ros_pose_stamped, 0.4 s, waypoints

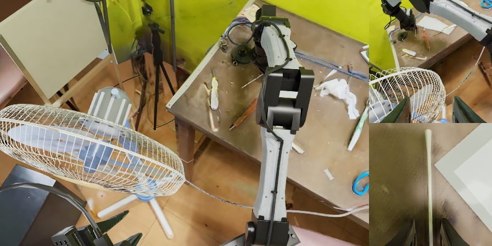R 454 -539 14, 6 -33 -94, -99 -17 0, 24. L 111 17 327, 33 -83 -45, -90 -14 -41, 37. Camera 14 -34 796, 42 -20 -88, -42 -91 0
right_pose: {position: {x: 0.4544, y: -0.5392, z: 0.0142}, orientation: {x: 0.754, y: -0.635, z: 0.130, w: 0.108}}
right_gripper: {position: 0.0243}
left_pose: {position: {x: 0.1109, y: 0.0172, z: 0.3275}, orientation: {x: 0.571, y: -0.630, z: 0.493, w: 0.183}}
left_gripper: {position: 0.0373}

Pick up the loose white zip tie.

right_pose: {position: {x: 0.4530, y: -0.5385, z: 0.0112}, orientation: {x: 0.754, y: -0.635, z: 0.126, w: 0.108}}
right_gripper: {position: 0.0145}
left_gripper: {position: 0.0348}
